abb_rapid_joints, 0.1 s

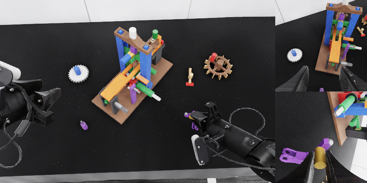R joints 30 56 -19 -7 5 -79, 229 -162 100, 66 42 -63, 58 25 78, 14. L joints -30 49 -62 1 54 -1, 230 185 296, 68 -39 -62, -48 -88 2, 41. Camera 2 -3 704, 47 0 -88, -4 -100 -2
T_ROB_R: MoveAbsJ [30.1,56.1,-18.8,-7.2,5.2,-78.7], vmax, fine, tool0;
T_ROB_R: g_MoveTo 13.7;
T_ROB_L: MoveAbsJ [-30.0,49.1,-61.8,0.6,54.0,-0.8], vmax, fine, tool0;
T_ROB_L: g_MoveTo 41.5;

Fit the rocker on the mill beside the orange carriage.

T_ROB_R: MoveAbsJ [32.1,58.8,-18.1,-2.1,-5.7,-71.0], vmax, fine, tool0;
T_ROB_R: g_MoveTo 0.0;
T_ROB_L: g_MoveTo 41.4;
